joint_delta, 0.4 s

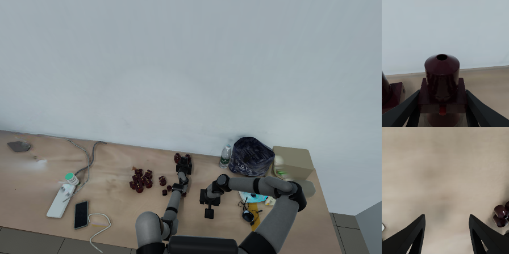R joints -89 38 -104 -109 -24 -17 -51, 305 -59 161, -1 -1 -100, 7 100 -1, 49. L joints -2 -7 -4 -68 -7 -5 -5, 636 75 50, 95 -21 -22, -21 -98 0, 47. Camera -123 33 1240, 67 2 -74, 4 -100 1

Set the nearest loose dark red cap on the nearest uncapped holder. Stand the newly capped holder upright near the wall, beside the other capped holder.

R499499502500501500500501 L480487513546489472492455
